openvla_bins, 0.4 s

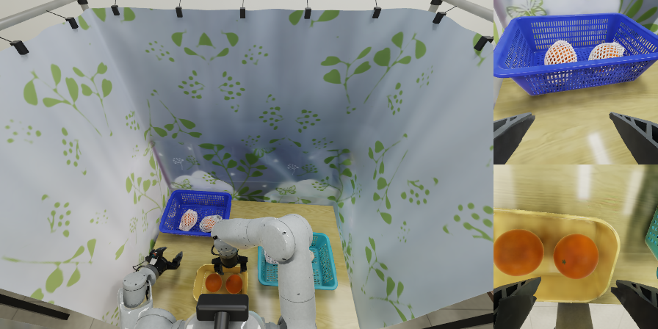R -65 476 962, 7 82 56, 100 -6 -4, 78. L -354 415 1053, 24 -18 95, 96 19 -20, 79. Camera 1170, -1 -68 -74

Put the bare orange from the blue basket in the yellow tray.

127 119 120 128 128 128 255 128 128 128 128 128 128 255
